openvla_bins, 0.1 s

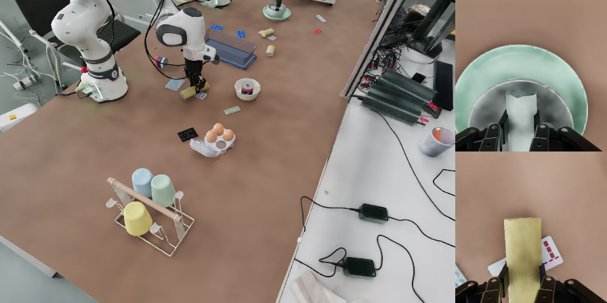R -151 -292 1215, -5 59 81, 61 66 -44, 39. L 321 -924 1688, -5 59 81, -14 80 -59, 32. Camera 848, 4 -59 -81

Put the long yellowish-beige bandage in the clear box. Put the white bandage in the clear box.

129 120 120 127 132 134 0 128 122 119 128 128 128 0
